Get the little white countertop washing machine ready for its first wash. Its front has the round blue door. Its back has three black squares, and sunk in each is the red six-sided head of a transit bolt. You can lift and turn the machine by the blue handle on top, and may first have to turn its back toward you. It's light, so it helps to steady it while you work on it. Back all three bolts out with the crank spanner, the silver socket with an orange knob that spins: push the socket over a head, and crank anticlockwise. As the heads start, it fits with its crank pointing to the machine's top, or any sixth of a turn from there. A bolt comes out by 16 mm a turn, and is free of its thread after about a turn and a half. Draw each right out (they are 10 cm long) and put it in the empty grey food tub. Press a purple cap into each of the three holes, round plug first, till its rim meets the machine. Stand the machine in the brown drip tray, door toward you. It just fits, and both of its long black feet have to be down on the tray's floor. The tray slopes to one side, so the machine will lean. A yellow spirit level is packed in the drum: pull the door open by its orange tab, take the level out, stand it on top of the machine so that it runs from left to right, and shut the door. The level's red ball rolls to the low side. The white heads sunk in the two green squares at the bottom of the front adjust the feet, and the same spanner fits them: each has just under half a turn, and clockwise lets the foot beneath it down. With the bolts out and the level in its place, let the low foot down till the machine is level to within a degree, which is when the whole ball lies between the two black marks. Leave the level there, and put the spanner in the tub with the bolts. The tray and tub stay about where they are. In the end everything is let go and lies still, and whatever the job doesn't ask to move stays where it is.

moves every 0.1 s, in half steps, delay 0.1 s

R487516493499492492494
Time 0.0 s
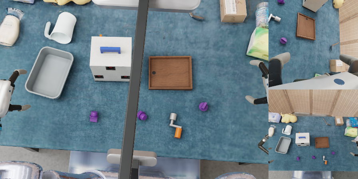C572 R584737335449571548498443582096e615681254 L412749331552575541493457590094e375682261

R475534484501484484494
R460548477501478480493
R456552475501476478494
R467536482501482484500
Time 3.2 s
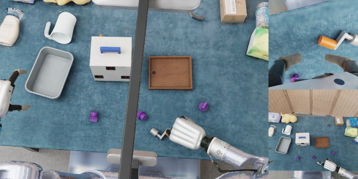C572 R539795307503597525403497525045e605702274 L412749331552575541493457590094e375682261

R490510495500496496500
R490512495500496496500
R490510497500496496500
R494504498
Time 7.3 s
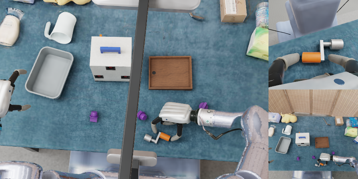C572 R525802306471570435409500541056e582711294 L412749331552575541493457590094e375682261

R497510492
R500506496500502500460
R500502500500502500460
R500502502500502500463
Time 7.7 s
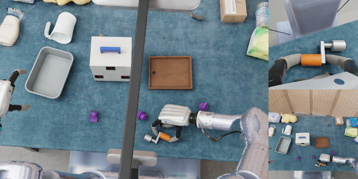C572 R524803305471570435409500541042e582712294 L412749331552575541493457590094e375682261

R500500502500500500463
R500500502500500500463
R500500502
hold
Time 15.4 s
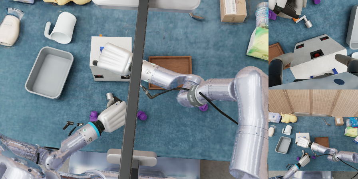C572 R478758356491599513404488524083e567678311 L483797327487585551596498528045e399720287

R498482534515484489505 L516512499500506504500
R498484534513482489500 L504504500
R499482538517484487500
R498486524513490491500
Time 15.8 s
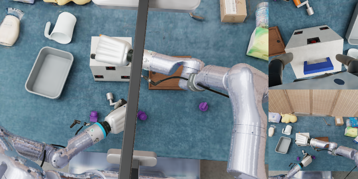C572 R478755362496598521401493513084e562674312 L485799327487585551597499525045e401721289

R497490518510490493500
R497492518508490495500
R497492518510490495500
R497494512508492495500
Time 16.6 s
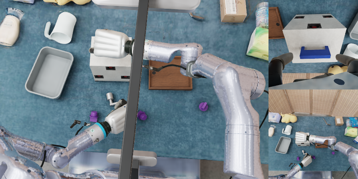C572 R477752368500596529400499502084e555672312 L485799327487585551597499525045e401721289

R498496504
hold
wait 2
R498510504 L500508506
R498518506 L501514510
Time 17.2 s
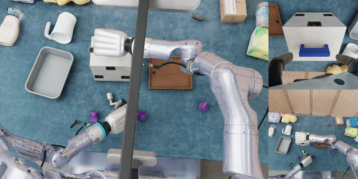C572 R477752369500595531400500501084e554673312 L485799327487585551597499526045e402722289

R500522504 L501514510
R500518504 L501512508
R500514504 L501510508
R500514504 L501510508
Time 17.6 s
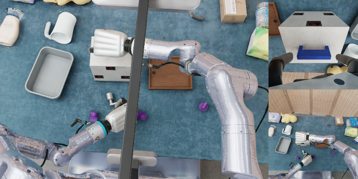C572 R477756370500595531400500501084e553676313 L485802329487585551597499526045e404722290

R500514504 L501510508
R500514502 L501510508
R500510502 L500506504
R502504500500502500460 L500500500500500502460
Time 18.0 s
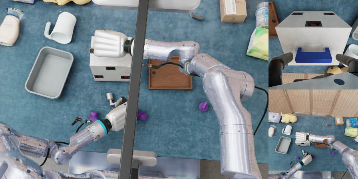C572 R477758370500595531400500501084e552678313 L485804330487585551597499526045e405723290

R502502500500502500460 L500500500500500502460
R500498502498502500460 L500500500498500500487
R500498502498500500460 L498500502500500500486
R500498502500500500460 L498500500500500500486
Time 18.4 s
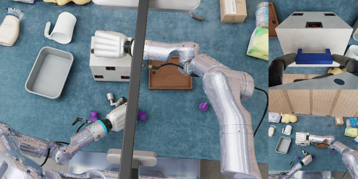C572 R477759370500595530400500501068e552678313 L486804330487585551597500525019e405723290

R500498502502500500460
hold
hold
hold
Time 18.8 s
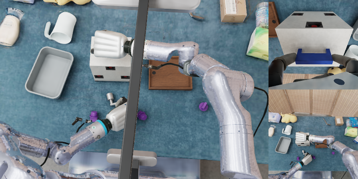C572 R477759370500595531400500501068e552678313 L485804330487585551597500525019e404722291

hold
L498480502500502502490
L494458502498504506490
L483468509497508516490
L473488512496514524490
L471496514494516528490
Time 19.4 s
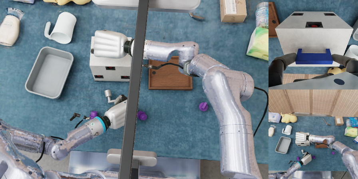C572 R477759370500595531400500501068e552678313 L482798331480583551598511519019e401714296

L471494514494516528490
L471494512494516528490
L471494512496516528490
L484496507497510516490
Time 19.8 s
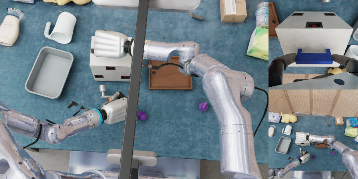C572 R477759370501595531400500501068e552678313 L475797334469580552594532507019e403703305

L486498507497510514490
L482498505497512518490
L482496507499510518490
L491498509499506510490
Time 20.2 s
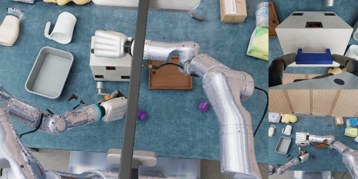C572 R477759370501595531400500501068e552678313 L472797336464576553590543500019e407695311

L497498512498502504490
L497498516500502504490
L497498516500502504490
L497500514498502504490
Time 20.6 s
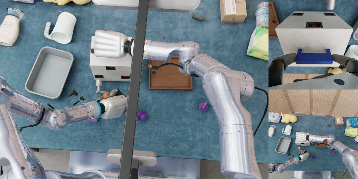C572 R477758370501595531400500501068e552678313 L471797338462576553589546498019e409691313

L499500510
L500498506
hold
hold
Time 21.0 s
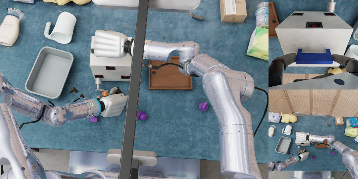C572 R477758370501595531400500501068e552678313 L470797339462576553588547497019e410690314

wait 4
L502498506498500502490
L503498512496500502490
L501498516
L499500514
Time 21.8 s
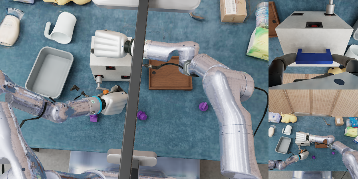C572 R477758370501595531400500501068e552678313 L471796341461576552588547497019e411689315

L499500512
L499500512
L499500512
L501500512
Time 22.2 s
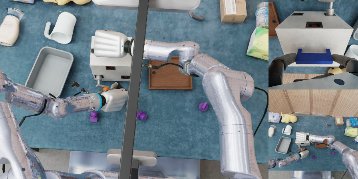C572 R477758370501595531400500501068e552678313 L471796344461576552588547496019e411689315

L501502508
L500502502
hold
hold
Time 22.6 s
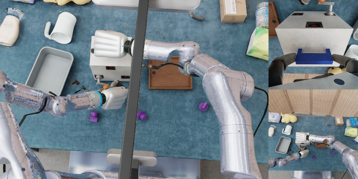C572 R477758370501595531400500501068e552678313 L471796345461576552588548497019e411688315

hold
L504494498
L510486497500500498490
L508470497500500494490
L504460498499500492490
L492460499500500494490
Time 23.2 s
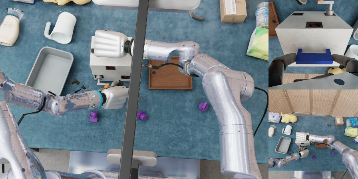C572 R477758370501595531400500501068e552678313 L472791344463578551589545497019e408686314

L484464497502500494490
L472470498501500492490
L466476498499502492490
L460488499500502494490
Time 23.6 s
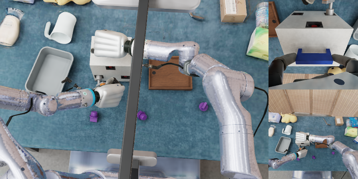C572 R477758370500595531400500501068e552678313 L468785343468580551592539496019e398686305

L456496499502500494490
L456510501502498494490
L458520501500498494490
L468530498497498492490
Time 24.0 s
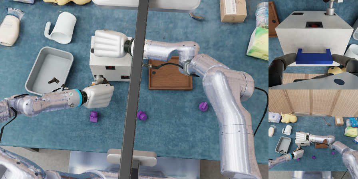C572 R477758371500595531400500501068e552678313 L459786343472580553593536495019e386698288

L476536496497496490490
L488540495497496490490
L496542494495496492490
L508540495497496492490
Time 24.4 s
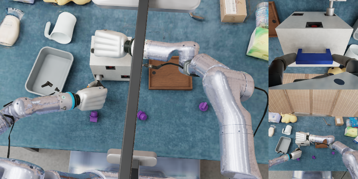C572 R477758370501595531400500501068e552678313 L457794343476582552595531496019e387712275

L516538495497498492490
L528530494497498490490
L536524494497498490490
L542512493497500492490
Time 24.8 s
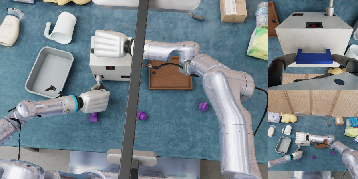C572 R477758370501595531400500501068e552678313 L461800342480583552597525497019e391719273

L544502493499500492490
L542490493499500492490
L542480493499502492490
L534470496501502492490
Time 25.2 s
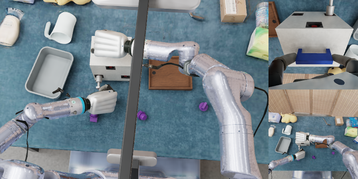C572 R477758370501595531400500501068e552678313 L469799341484585551598520497019e393722273

L526464496501500492490
L514460497499500492490
L504458498499502492490
L492458497501502492490
